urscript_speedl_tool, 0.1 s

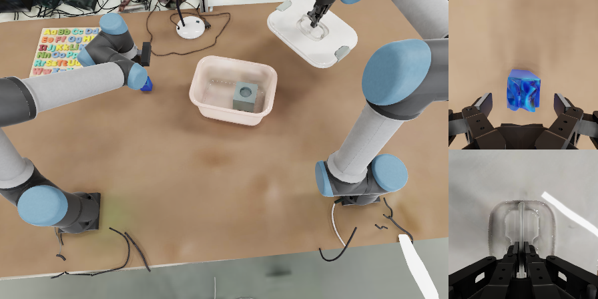R 335 781 784, 0 100 0, 75 1 66, 5. L -364 935 650, 0 100 -1, 1 -1 -100, 78. Camera 1024, -1 94 33, 100 1 0

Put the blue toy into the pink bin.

speedl(in_tool([0.000, 0.000, 0.000, 0.00, 0.00, 0.00]), a=5) # right
rq_move(255) # right
speedl(in_tool([0.002, -0.001, 0.054, 0.02, 0.03, 0.04]), a=5) # left
rq_move(20) # left
